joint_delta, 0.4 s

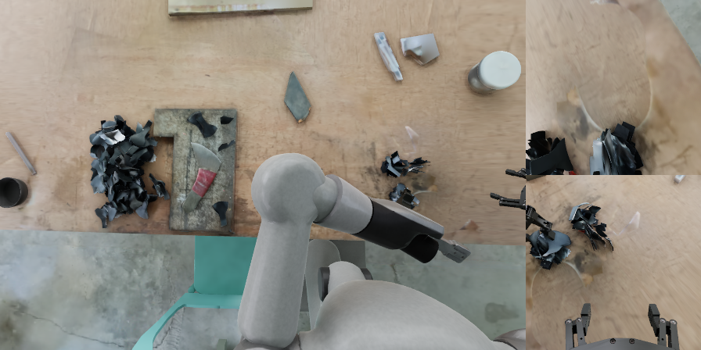R joints -50 57 51 -103 27 17 74, 299 -402 134, 39 58 -71, 82 -57 -3, 69. L joints -90 -11 118 -102 -72 57 14, 254 -168 40, 30 -30 -90, -80 43 -42, 41. Camera 301 192 855, 4 8 -100, -1 -100 -8

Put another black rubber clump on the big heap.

L475515474475486515493493
